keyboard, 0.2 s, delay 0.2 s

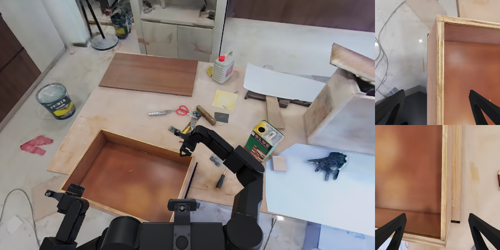R -14 1079 575, -46 88 -8, 29 24 93, 84. L -550 1081 306, -32 89 33, 31 -23 92, 85. Camera 1278, 0 82 57, 100 -1 0

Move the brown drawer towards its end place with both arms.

R> a3 f17 i1 x3 L> f19 w9 x5
